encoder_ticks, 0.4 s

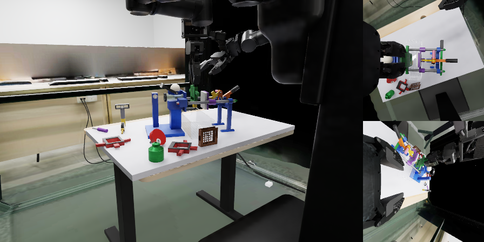R joints 86 -132 -69 -77 -66 -6 56, 519 -88 228, -3 85 -52, 100 5 1, 76. L joints -95 35 -95 -128 7 71 -80, 377 78 210, 0 -1 -100, -93 37 0, 18. Camera -407 690 313, 79 -55 -26, -57 -82 0
3026,543,1263,1169,1298,1974,2688,76,968,2446,971,594,2129,2858,1139,18

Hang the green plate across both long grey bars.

3026,543,1263,1169,1298,1974,2689,76,984,2445,963,598,2123,2857,1154,0
